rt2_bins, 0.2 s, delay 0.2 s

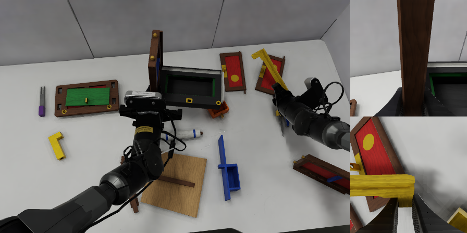R 480 -348 32, 68 -8 -73, -65 -52 -55, 14. L 464 27 170, 94 -14 -32, -16 -99 -4, 16. Camera 156 6 760, 37 -4 -93, -9 -100 1

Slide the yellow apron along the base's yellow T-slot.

0 118 126 132 105 121 143 255 128 128 128 128 128 128 255
